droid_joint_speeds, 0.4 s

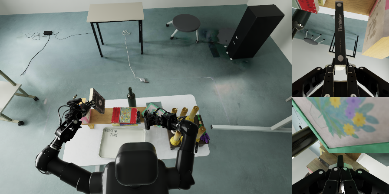R joints 97 -17 -38 77 -123 -2 2, 486 -54 169, 47 52 -71, -78 -12 -61, 0. L joints -66 60 -39 -91 52 -34 40, 527 319 371, 80 -12 -58, -2 97 -23, 25. Camera -82 -48 1383, 53 -2 -85, -4 -100 0

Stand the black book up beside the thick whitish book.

[0.00, 0.00, 0.00, 0.00, 0.00, 0.00, 0.00, 1.00, -0.01, 0.06, 0.19, -0.07, 0.28, -0.22, 0.01, 1.00]
